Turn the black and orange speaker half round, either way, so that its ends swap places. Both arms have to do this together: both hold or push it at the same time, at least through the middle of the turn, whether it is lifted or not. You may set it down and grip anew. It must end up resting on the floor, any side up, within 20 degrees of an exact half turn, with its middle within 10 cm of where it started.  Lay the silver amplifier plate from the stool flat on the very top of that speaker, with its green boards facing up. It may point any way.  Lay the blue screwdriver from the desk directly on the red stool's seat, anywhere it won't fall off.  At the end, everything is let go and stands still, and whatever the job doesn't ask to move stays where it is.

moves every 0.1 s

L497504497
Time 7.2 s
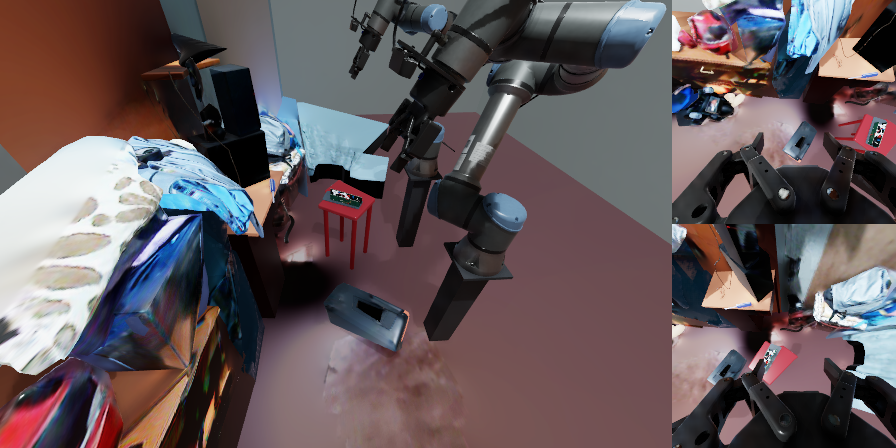C542 R514561546452587498495500600088 L524565362453588496493501600088

L488514491502498498500
L475531481505497496500
L462551475507495494500
L454570472508494493500
L449588475509492491500
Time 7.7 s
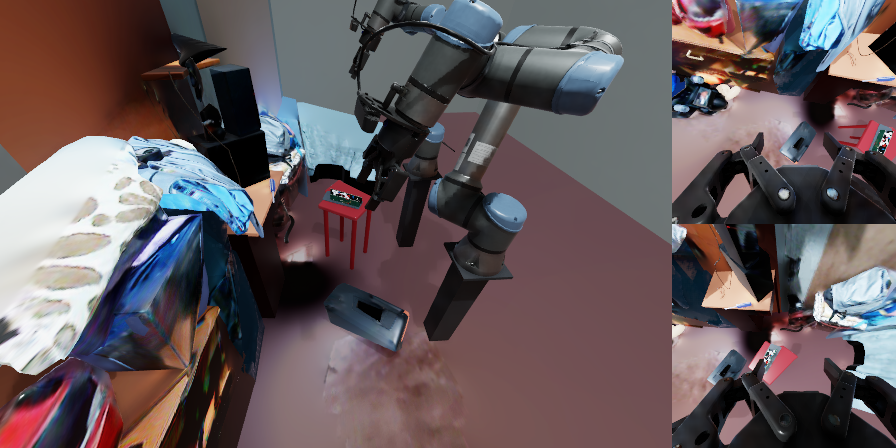C542 R514561546452587498495500600088 L511584353460592500486494599088

L449604481510491489500
L453618491510490488500
L461627502508490488500
L471630513507490488500
L482627522506491487500
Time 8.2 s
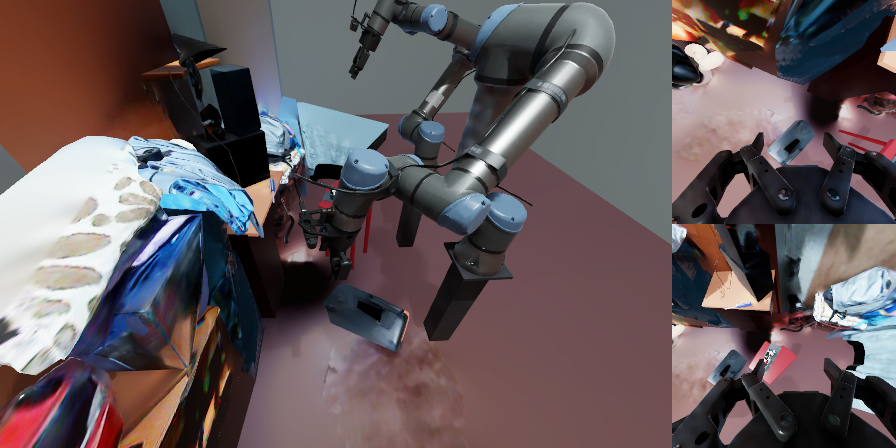C542 R514561546452587498495500600088 L492638352477597508469485594088

L494618527505491488500
L503605529504492489500
L509587528502493491500
L510566524502495493500
L508540516501497496500
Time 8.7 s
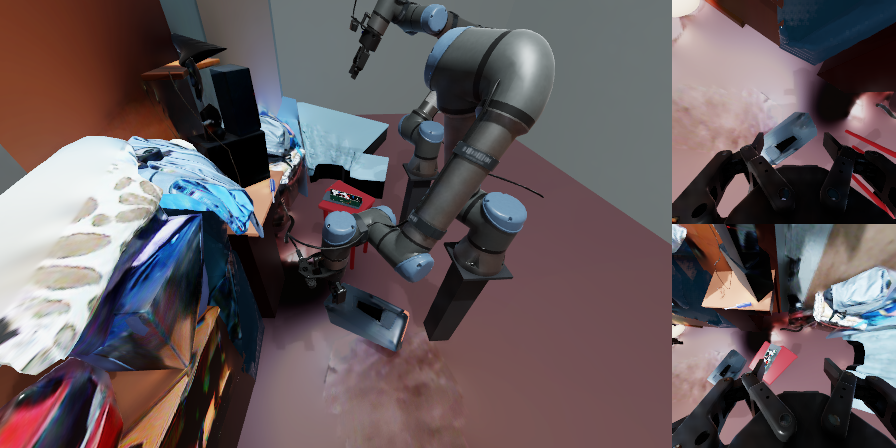C542 R514561546452587498495500600088 L494678363490599511457486589088

L504518507
L500504502
hold
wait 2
L501506503500500499500
L506521509500499497500
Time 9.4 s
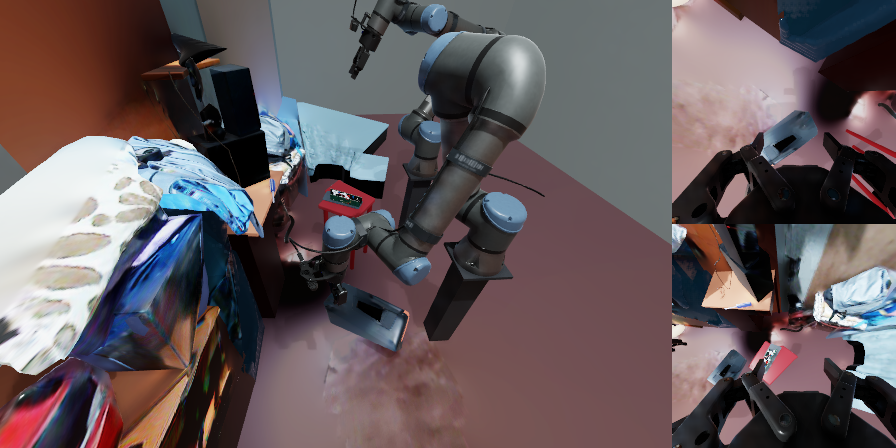C542 R514561546452587498495500600088 L495682365491599511456486589088

L513543518500497495500
L524564528500495492500
L536580538500493490500
L549589546500492489500
L564593551499491488500
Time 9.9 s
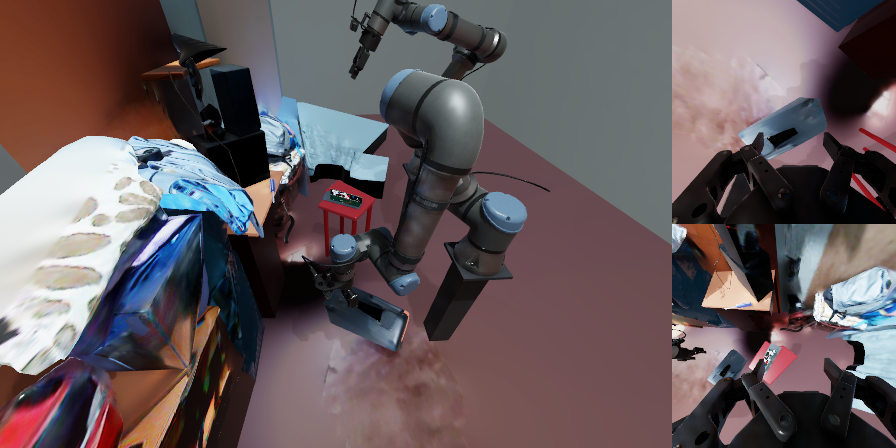C542 R514561546452587498495500600088 L509714380503599511446493584088

L577590553498491487500
L589583552496492486500
L597572549495492487500
L600559543494492488500
L598546536494492489500
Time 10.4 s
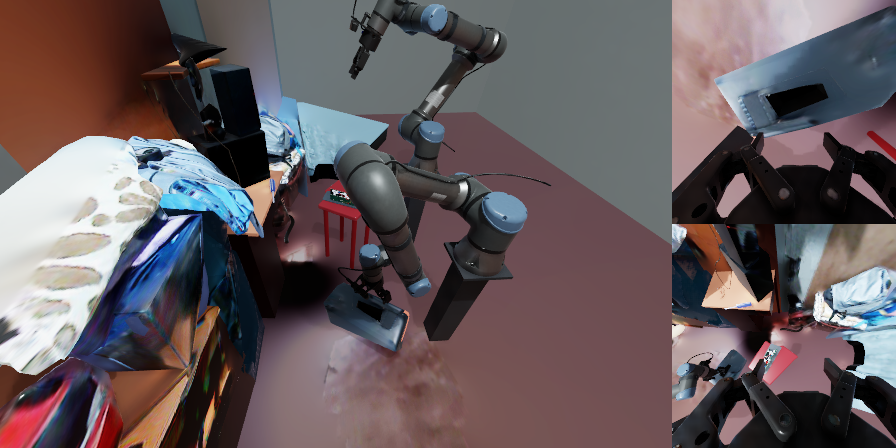C542 R514561546452587498495500600088 L549747402522597506436510576088

L590533528494494490500
L577522520495495492500
L559513513496497494500
L537507507497498496500
L517503503
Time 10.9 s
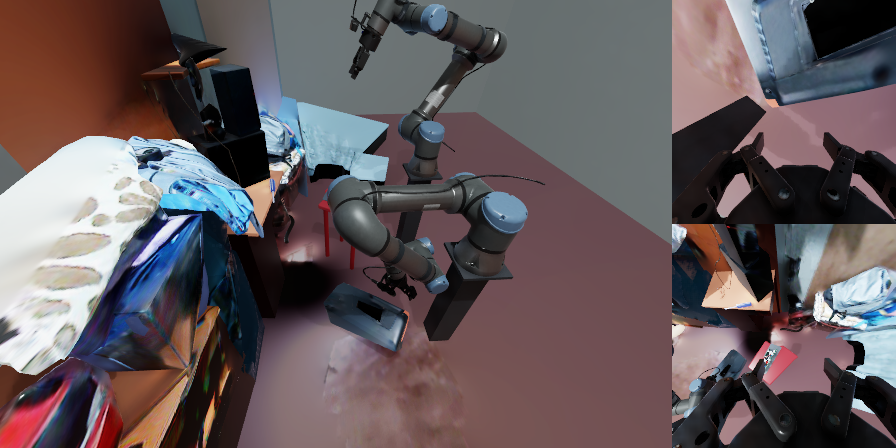C542 R514561546452587498495500600088 L577755409531595501433521571088

L504500501
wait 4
R497501497
R490503489499499499500
R478506477497498498500
R465510463495496497500
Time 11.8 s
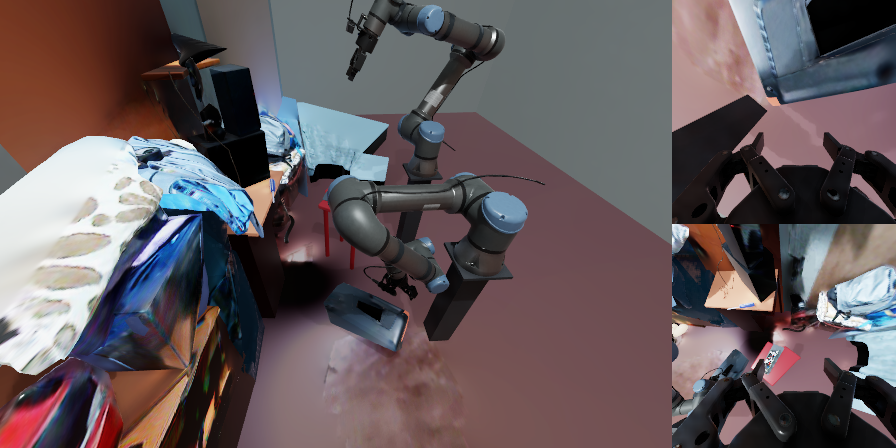C542 R510563541453588495494502600088 L578755409532595501433522571088

R455516451493495497500
R447523438492494496500
R443531428491494495500
R439539417491493494500
R440549409490492493500
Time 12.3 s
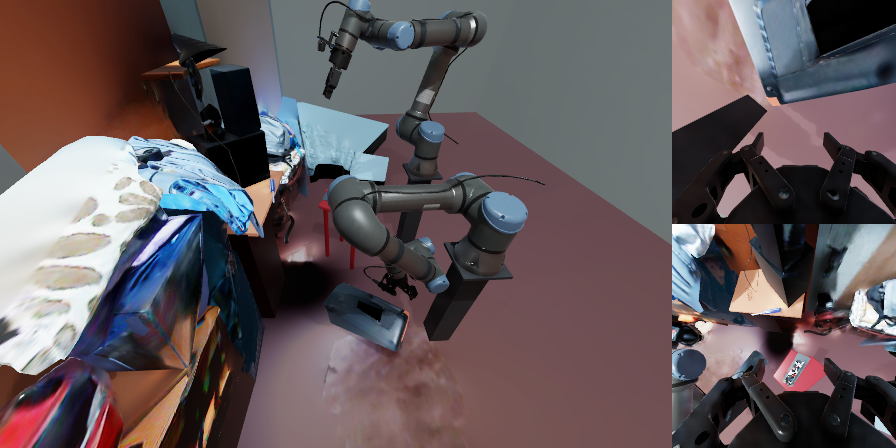C542 R485576510461590480485515598088 L578755409532595501433522571088

R442559401490492492500
R448570397489492491500
R455581394490491490500
R464590395489491490500
R474598396490491489500
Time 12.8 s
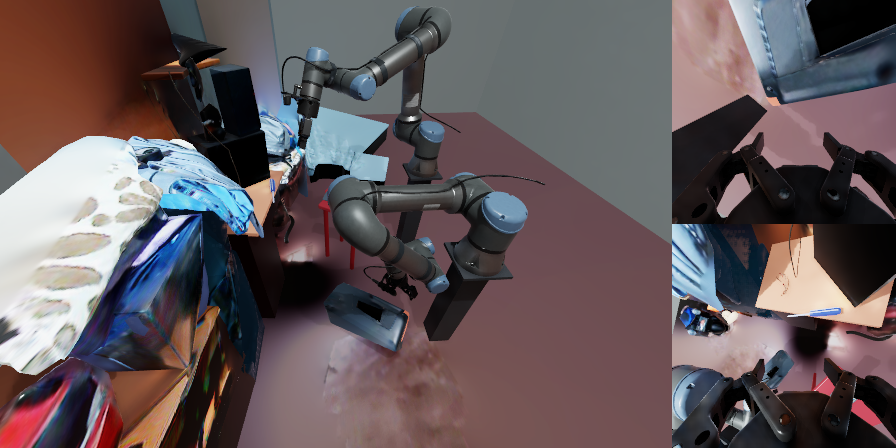C542 R465610464478589461476534591088 L578755409532595501433522571088

R485603401490492489500
R497607407491491489500
R507608416491492489500
R517606426492492489500
R523601436493493489500
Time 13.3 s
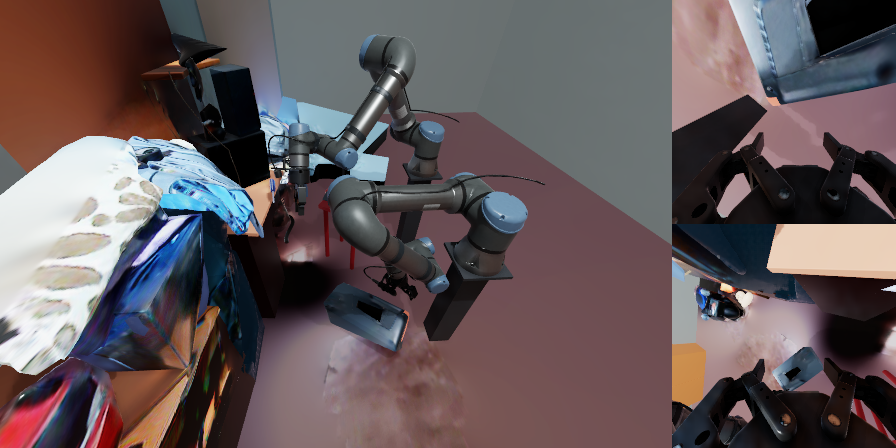C542 R466657425499585447472551581088 L578755409532595501433522571088

R529594447494493491500
R530585457495495492500
R530574467496495493500
R527560476497496493500
R521544484497497495500
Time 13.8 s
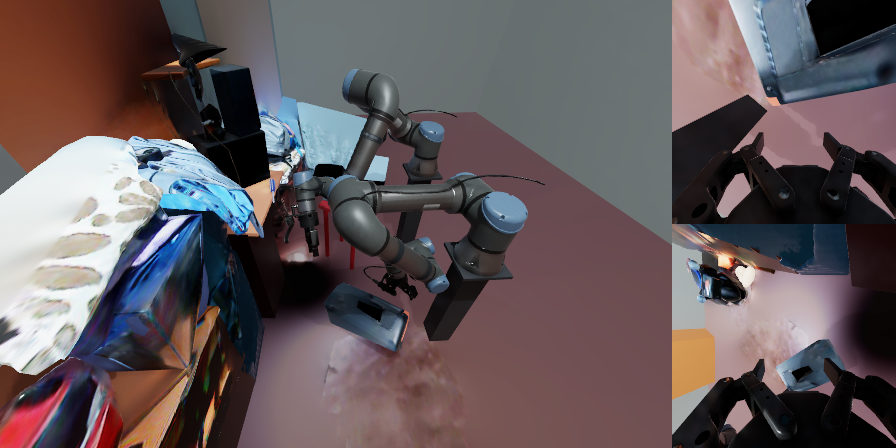C542 R479691409514580442472560575088 L578755409532595501433522571088

R514527491498499497500
R506512496
R502504498
hold
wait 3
R500503497501499500500
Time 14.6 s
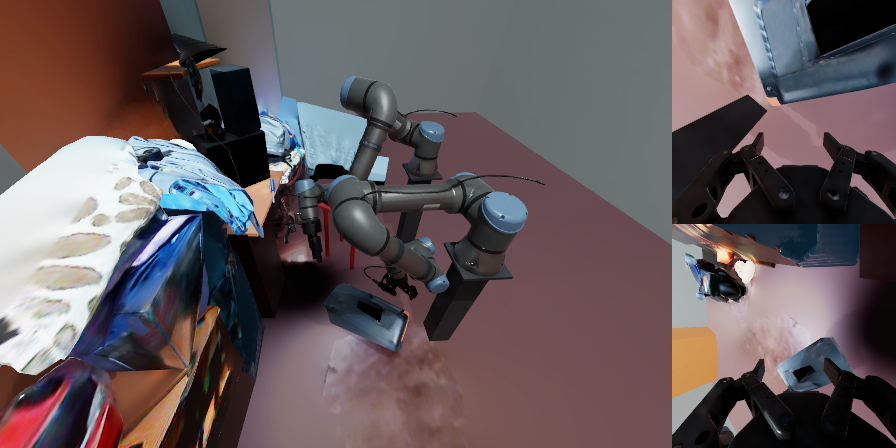C542 R481696407516579441473561574088 L578755409532595501433522571088

R500512491502496499500
R501526482504493498500
R503541473505490497500
R506552467507488496500
R510560464508485495500
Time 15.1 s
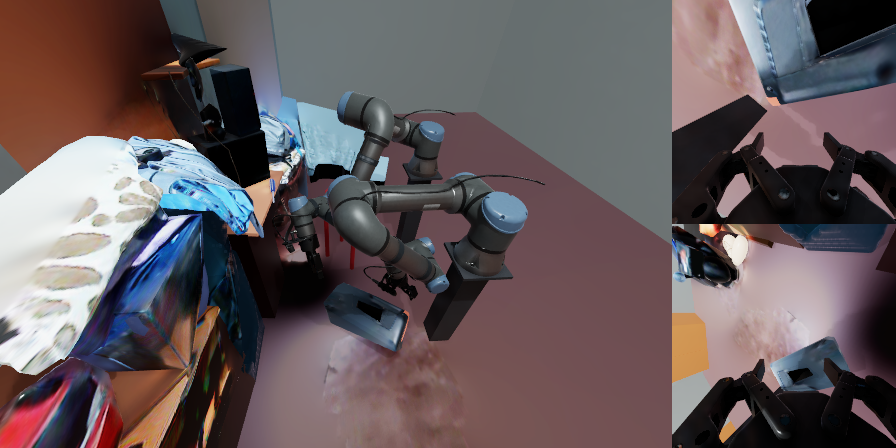C542 R482711397526582449465557575088 L578755409532595501433522571088

R515564464508483494500
R521567466508482494500
R525567470508482493500
R529564475508483493500
R531558481507484493500
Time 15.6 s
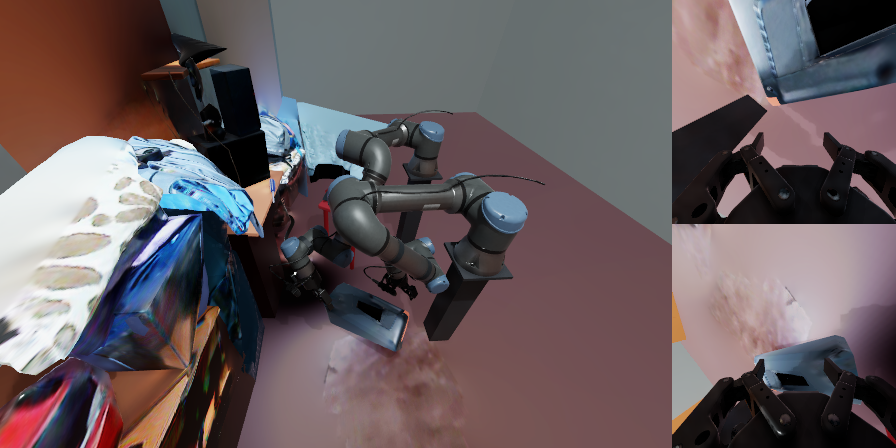C542 R492740383546584470451552570088 L578755409532595501433522571088

R531550487506486494500
R528542492505488495500
R522531496504491496500
R515520498502494497500
R507509500501497498500
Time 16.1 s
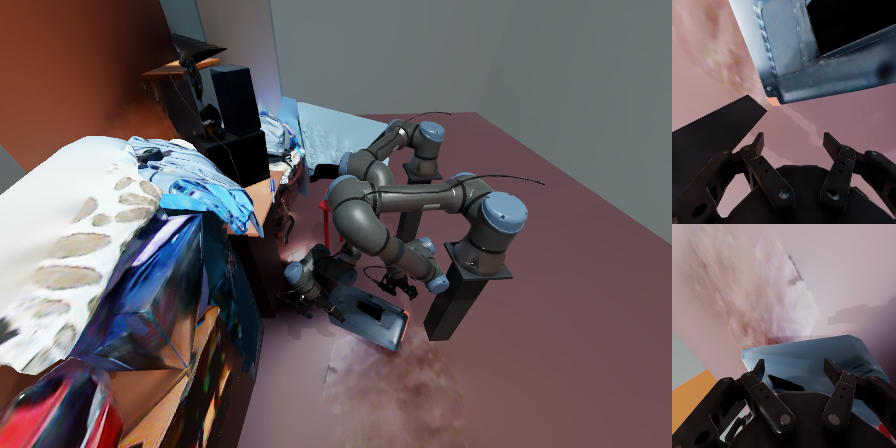C542 R502755379555582482444551565088 L578755409532595501433522571088

R502503500
hold
hold
hold
hold
